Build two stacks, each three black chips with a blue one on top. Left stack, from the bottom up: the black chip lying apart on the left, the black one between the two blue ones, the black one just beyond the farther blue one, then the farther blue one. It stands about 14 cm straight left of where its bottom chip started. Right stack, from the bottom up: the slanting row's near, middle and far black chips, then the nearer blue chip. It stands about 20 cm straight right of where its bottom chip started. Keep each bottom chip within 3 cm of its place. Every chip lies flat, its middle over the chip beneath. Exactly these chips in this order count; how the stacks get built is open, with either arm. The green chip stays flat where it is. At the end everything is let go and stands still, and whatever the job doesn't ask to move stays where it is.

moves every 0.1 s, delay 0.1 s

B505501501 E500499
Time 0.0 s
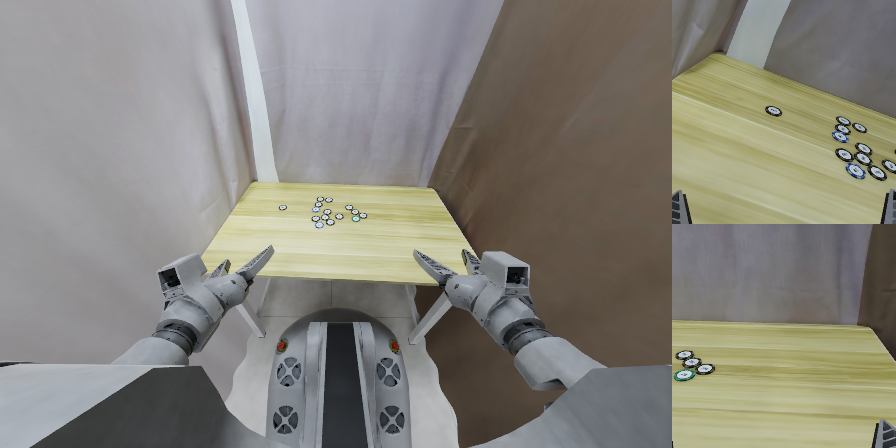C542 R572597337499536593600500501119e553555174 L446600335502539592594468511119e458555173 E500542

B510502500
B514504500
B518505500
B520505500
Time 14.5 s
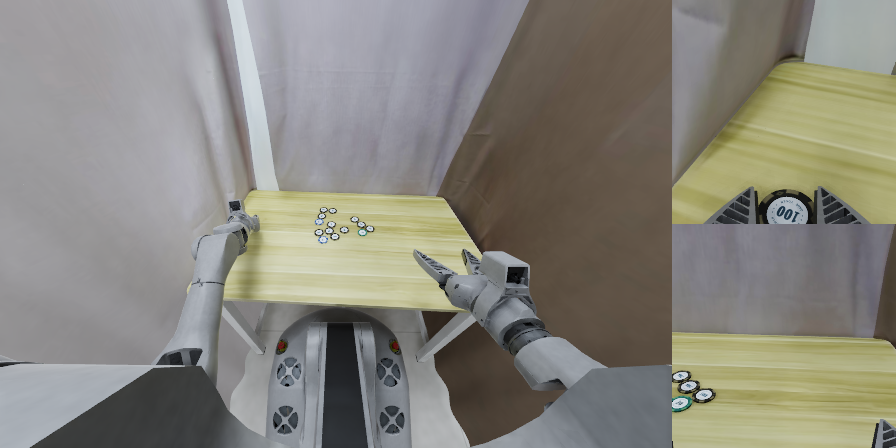C542 R571600338499536593600500501119e553559175 L408639413474550583595499530034e431597259 E500542

L500500500500500500514
L500500500500500500513
L500499500500500500509
hold
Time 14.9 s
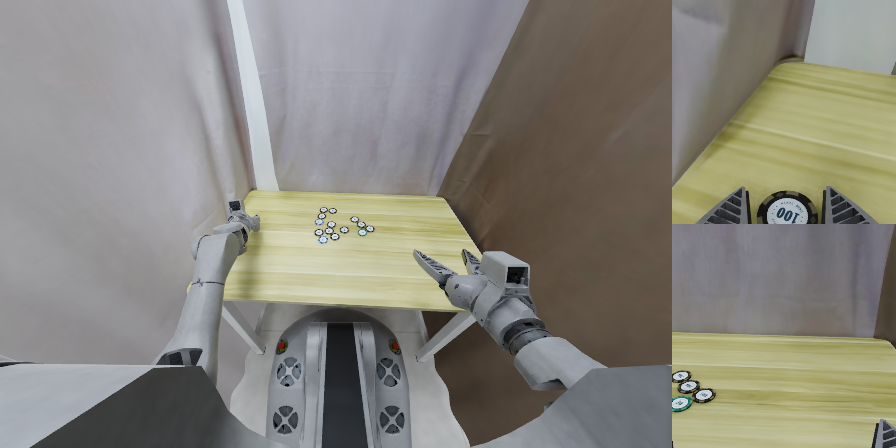C542 R571600338499536593600500501119e553559175 L408639413474550583595499530046e431597259 E500542

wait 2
L500494499
L499489497
L508486494500503500500
L518487492499506500500
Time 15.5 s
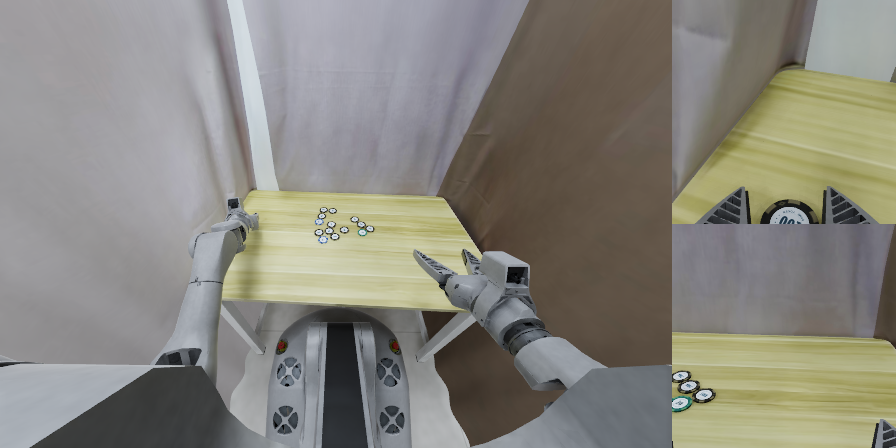C542 R571600338499536593600500501119e553559175 L409634413475550583596499529046e430597258 E500542

L529492489499508500500
L535495487500508500500
L531499487500507500500
L531500487499507500500
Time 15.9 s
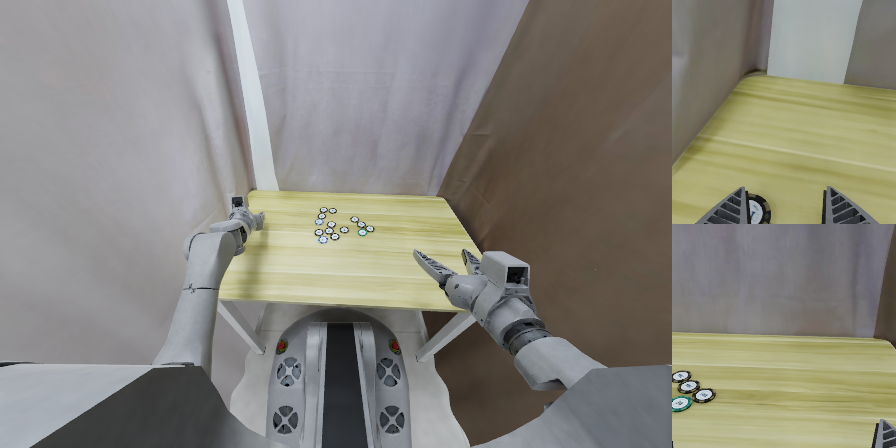C542 R571600338499536593600500501119e553559175 L420631409483549585598500520046e429598254 E500542

L534500486499508500500
L535500487499508500500
L534502486499508500500
L536502486499508500500
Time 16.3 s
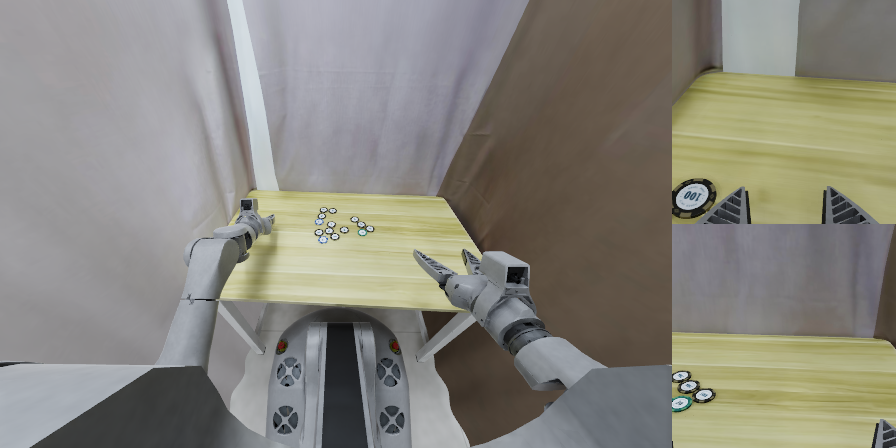C542 R571600338499536593600500501119e553559175 L433630404492550586600500509046e429598249 E500542

L535502486499508500500
L535502486500508500500
L536503486500508500500
L535502487500507500500
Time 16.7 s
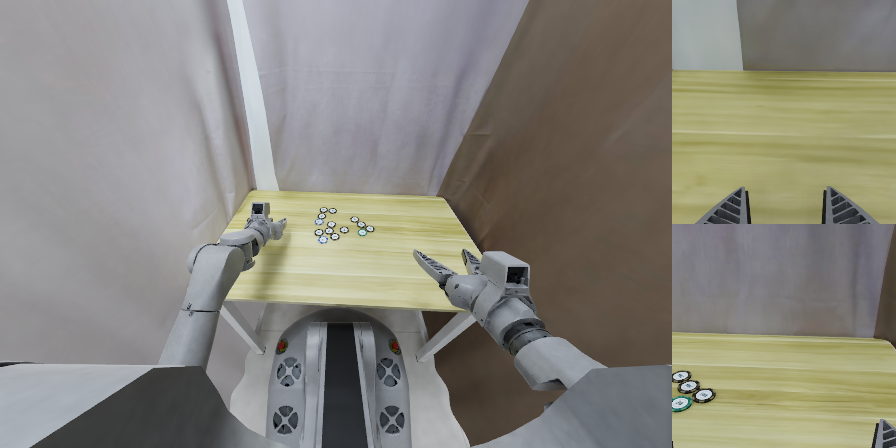C542 R571600338499536593600500501119e553559175 L448631399501550586600500498046e428598246 E500542

L534501488500507500500
L535501488500508500500
L533502488500508500500
L533502489500507500500
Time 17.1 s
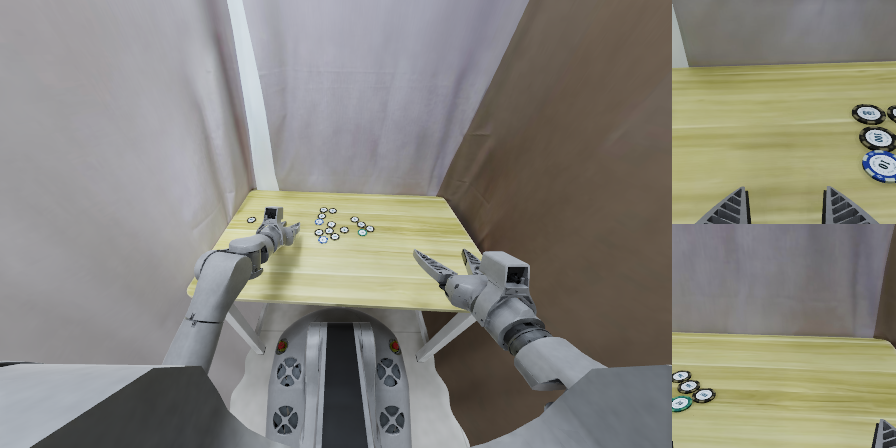C542 R571600338499536593600500501119e553559175 L462631395511550586599500488046e428598243 E500542

L533503489500507500500
L531503490500507500500
L519502494500505501500
L516502496500504501500
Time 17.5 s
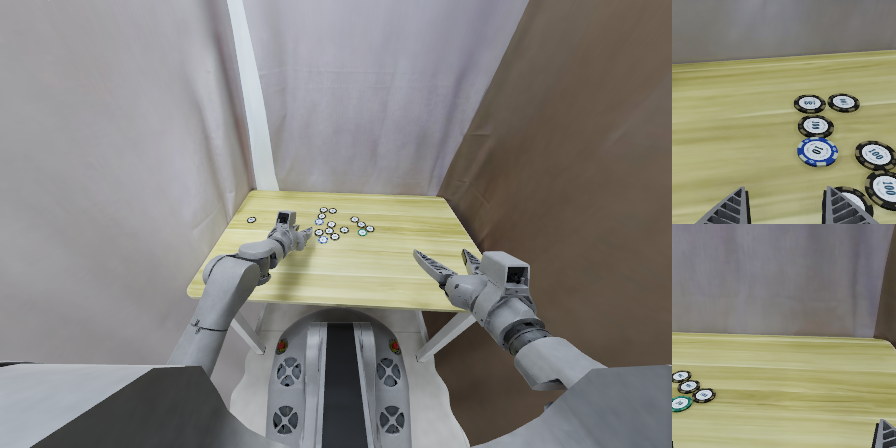C542 R571600338499536593600500501119e553559175 L472632391517551584598499480046e427597243 E500542

L517502496500504500500
L517502497501504500500
L513502498501504500500
L510504497500503500500
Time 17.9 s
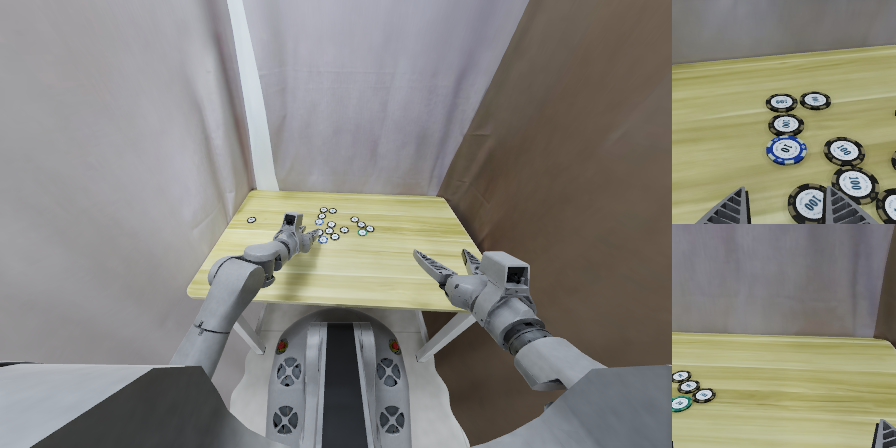C542 R571600338499536593600500501119e553559175 L479633390522550584597500474046e427597243 E500542

L506503498
L506504499500502500500
L506504500
L506504500
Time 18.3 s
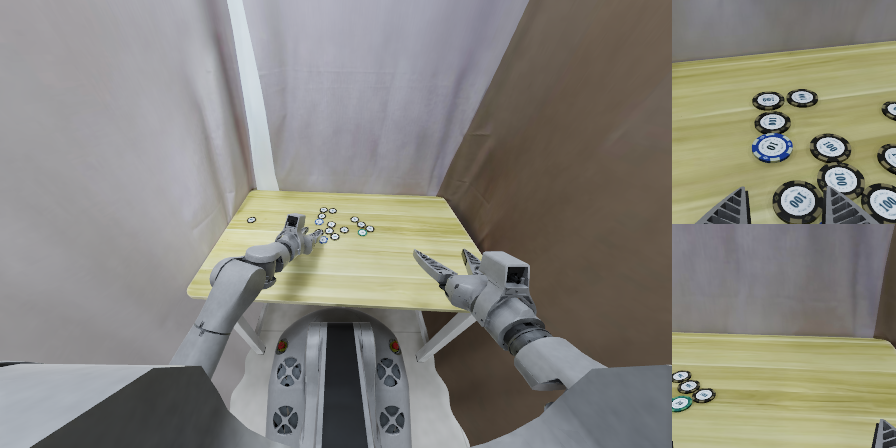C542 R571600338499536593600500501119e553559175 L481634390524550583596500473046e426597243 E500542

L506503501500502500500
L505503502
L505503502
L504501501
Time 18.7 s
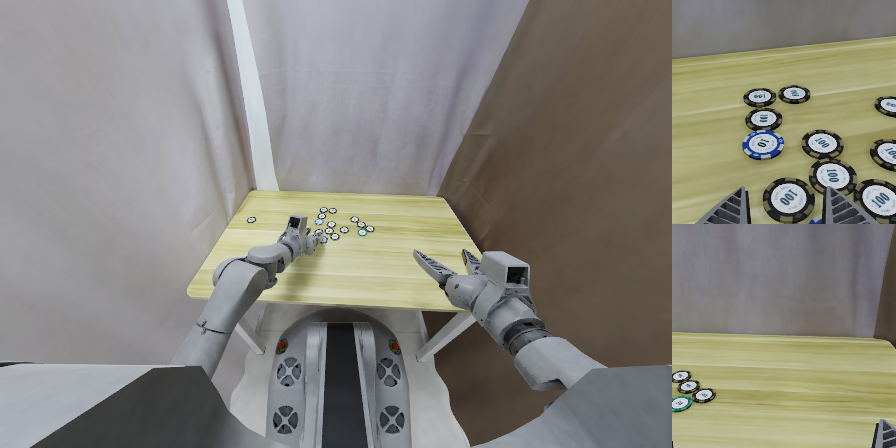C542 R571600338499536593600500501119e553559175 L483635390525550582596500471046e426597244 E500542

hold
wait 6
L501501503500501500500
L502501507
L503501509
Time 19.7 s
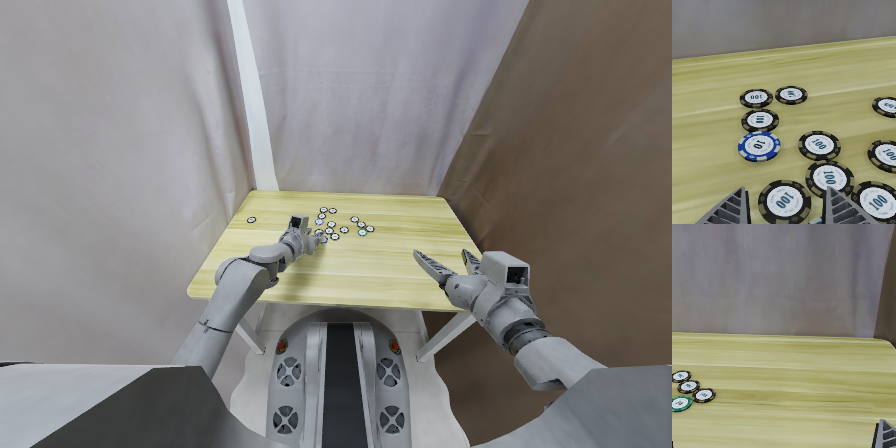C542 R571600338499536593600500501119e553559175 L483636391526550582595500470046e426597245 E500542

L503500507
L504502506
L504505506
L503505506
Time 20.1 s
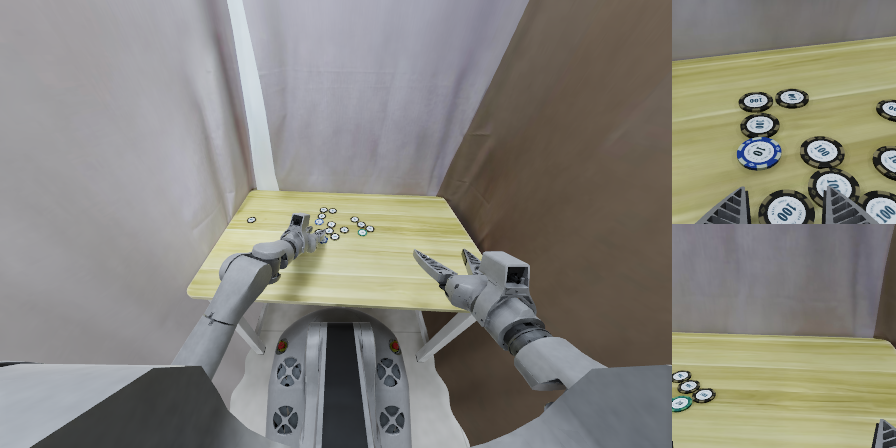C542 R571600338499536593600500501119e553559175 L484637394526550582595500470046e426597248 E500542

L502503504
L502503502
L502504501
L501504500
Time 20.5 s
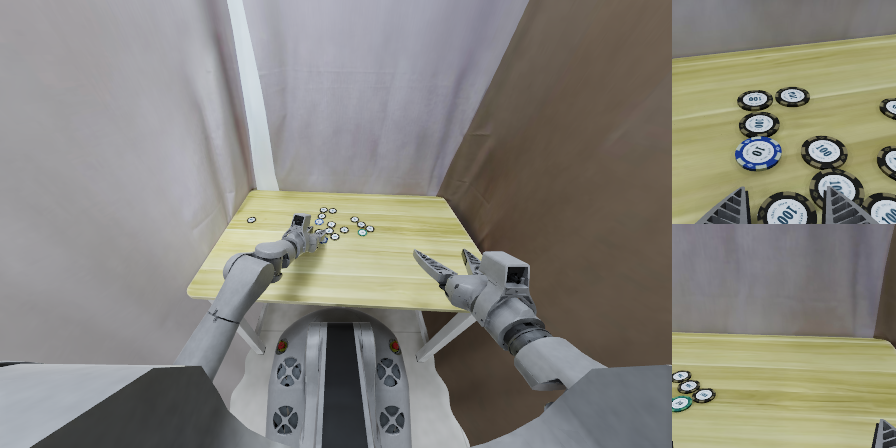C542 R571600338499536593600500501119e553559175 L484638395526550582595500470046e427597249 E500542

L501504500
L501505500
L501505499
L501504499
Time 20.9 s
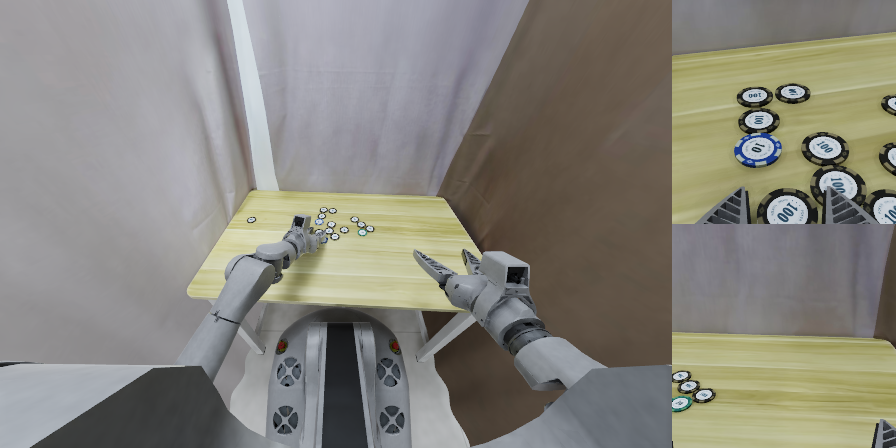C542 R571600338499536593600500501119e553559175 L484639396526550583595500470046e427597249 E500542

L501503498
L501503498
L501503498
L501503498
L501503498
L501503498
L501502498
L501502498
L501502498500501500483
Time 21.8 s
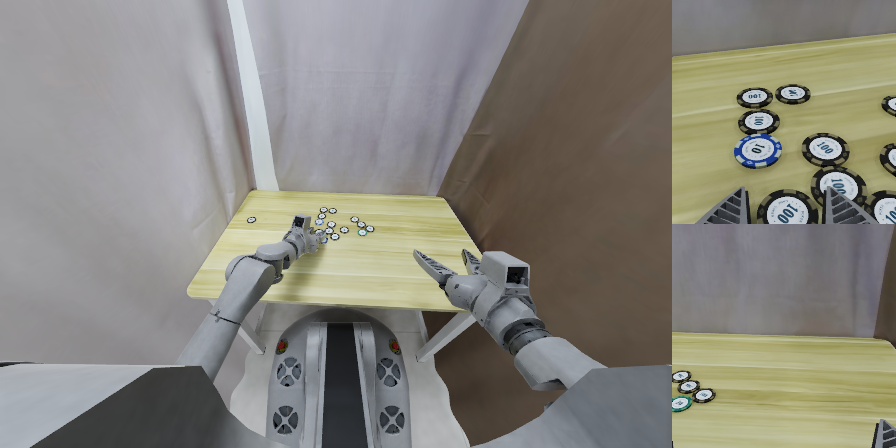C542 R571600338499536593600500501119e553559175 L485639396526550583595500470046e427597249 E500542

L501502498500501500483
L499502499500500501492
L499502499499500500493
L499502499499500500493
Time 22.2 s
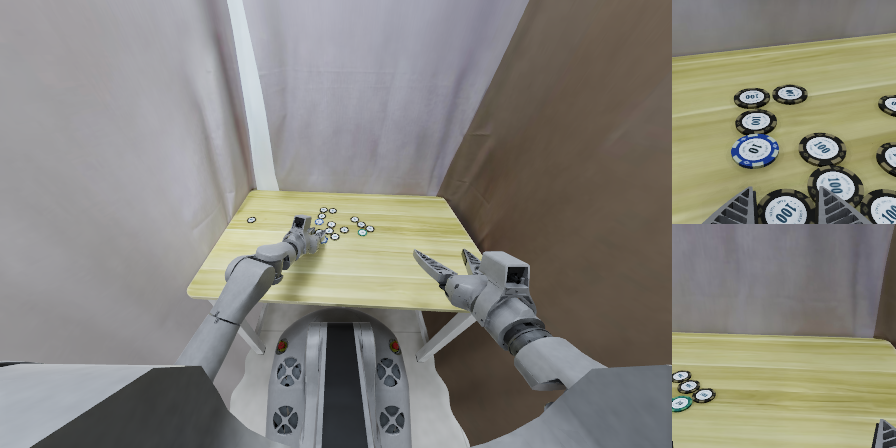C542 R571600338499536593600500501119e553559175 L485639396527549583595500469036e426597249 E500542

L499502499499500500493
L499493499
L499485499
L499486501
L499490503
L499495503
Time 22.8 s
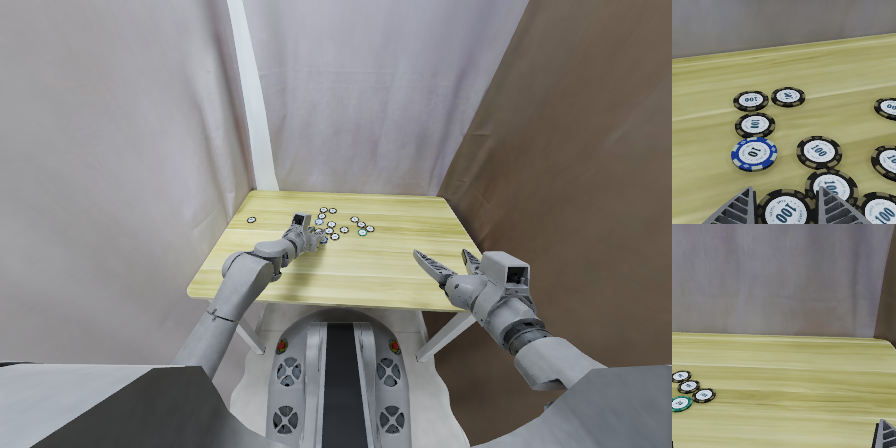C542 R571600338499536593600500501119e553559175 L485637394527551582595500469036e426597249 E500542

L499495503
L499495503
L499495503
L500496502
L500498501
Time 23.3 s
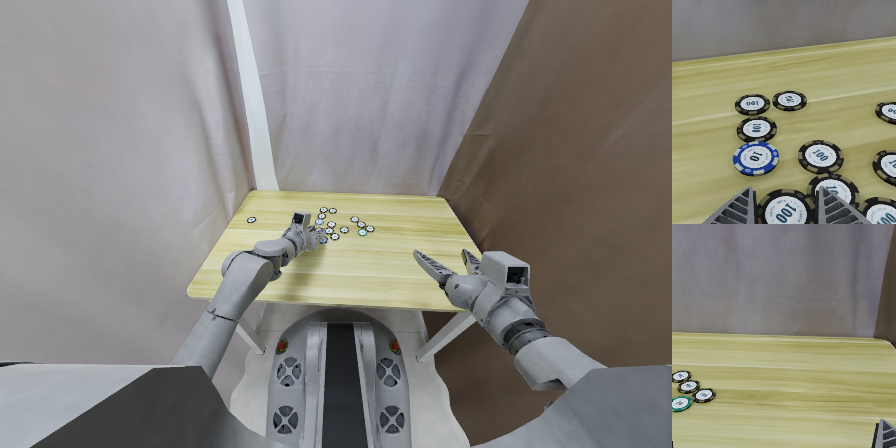C542 R571600338499536593600500501119e553559175 L485636395527550582595500469036e426597249 E500542

hold
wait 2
L490497503500498500490
L481494505500495500490
L473493507500492500490
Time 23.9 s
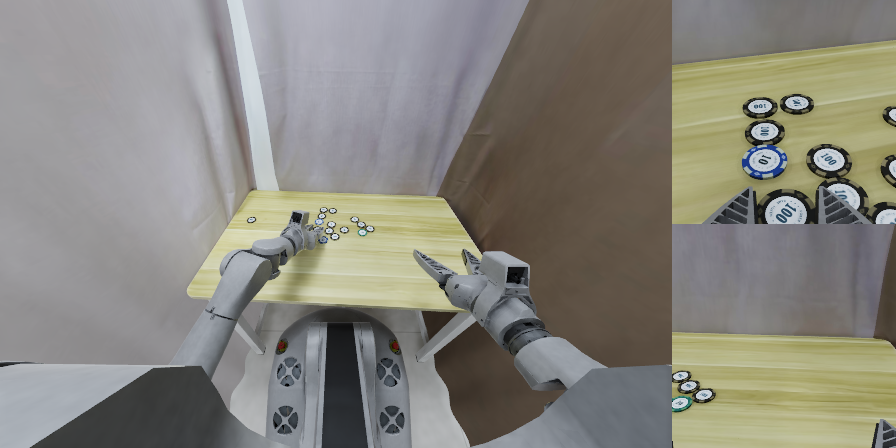C542 R571600338499536593600500501119e553559175 L482635396525550583596500471036e426597249 E500542

L469493507500491500504
L475496505500494500500
L475498505500494500490
L469499507500493500490
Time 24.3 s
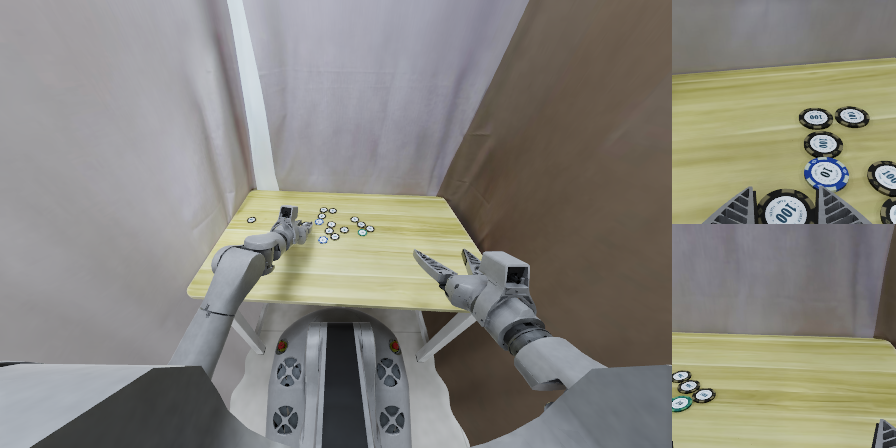C542 R571600338499536593600500501119e553559175 L469632399515550586599500483036e428597249 E500542

L467499507499493500490
L467500508499493500504
L466499509500493500500
L467499508500493500490
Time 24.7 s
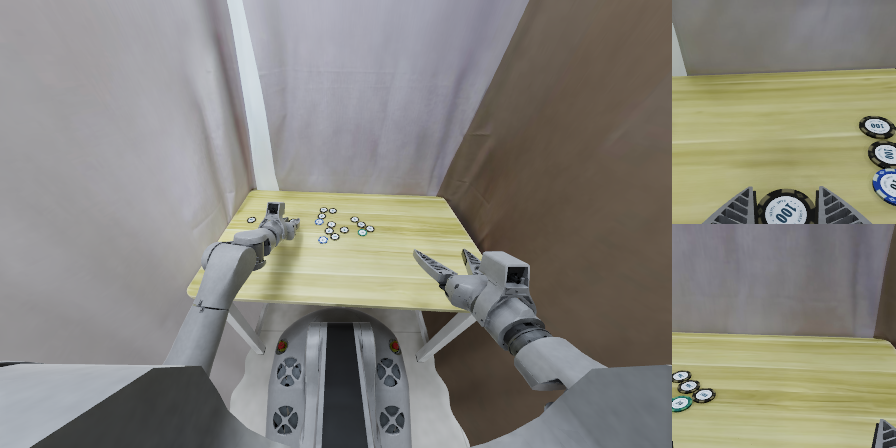C542 R571600338499536593600500501119e553559175 L454631403506550586600500493036e428598249 E500542

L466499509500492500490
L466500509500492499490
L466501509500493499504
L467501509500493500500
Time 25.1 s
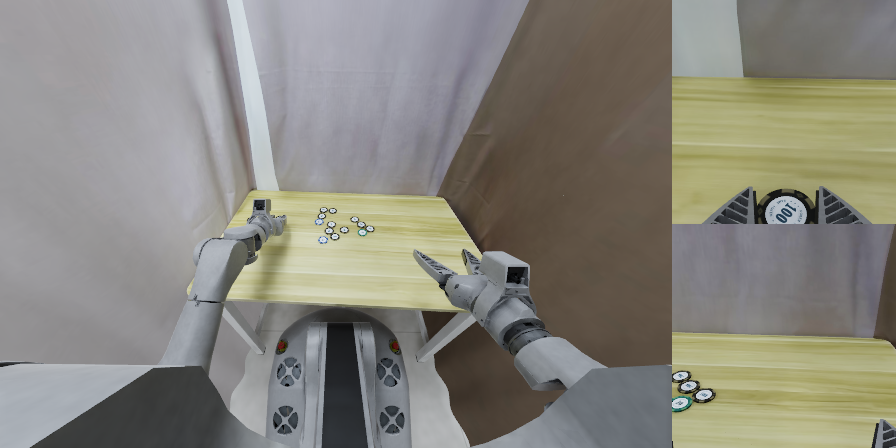C542 R571600338499536593600500501119e553559175 L440630406496550587600500504024e429598251 E500542

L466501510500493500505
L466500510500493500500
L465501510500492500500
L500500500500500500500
